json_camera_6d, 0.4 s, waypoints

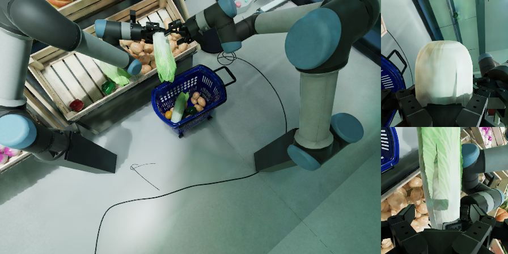R -86 -409 886, -82 16 55, -57 -8 -82, 84. L -129 -448 935, 96 -3 27, 26 -14 -96, 51. Camera 1475, 0 -33 -94
{"right": {"position": [-0.086, -0.409, 0.886], "rotation": [0.093, 0.984, -0.154, -0.568, -0.075, -0.820], "gripper": 0.084}, "left": {"position": [-0.129, -0.448, 0.935], "rotation": [-0.063, -0.990, 0.124, 0.259, -0.137, -0.956], "gripper": 0.051}}

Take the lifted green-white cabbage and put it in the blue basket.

{"right": {"position": [-0.086, -0.409, 0.886], "rotation": [0.093, 0.984, -0.155, -0.567, -0.076, -0.820], "gripper": 0.085}, "left": {"position": [-0.093, -0.455, 0.910], "rotation": [-0.062, -0.991, 0.122, 0.256, -0.134, -0.957], "gripper": 0.011}}
